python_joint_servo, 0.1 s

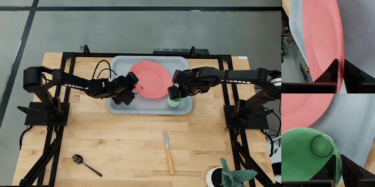R joints -14 87 60 -51 7 59, 95 -176 112, 18 15 -97, 28 -96 -10, 5. L joints 14 96 43 10 -18 74, 142 72 81, 45 -60 -66, -39 53 -75, 4. Camera -318 30 1043, 40 0 -92, 2 -100 0
right.servo_j([-0.250, 1.526, 1.047, -0.896, 0.124, 1.028])
right.gripper.move(0.005)
left.servo_j([0.238, 1.675, 0.745, 0.172, -0.309, 1.287])
left.gripper.move(0.004)

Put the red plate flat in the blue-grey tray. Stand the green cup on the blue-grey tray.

right.servo_j([-0.250, 1.539, 1.044, -0.887, 0.128, 1.043])
right.gripper.move(0.000)
left.servo_j([0.226, 1.705, 0.785, 0.131, -0.344, 1.233])
left.gripper.move(0.000)
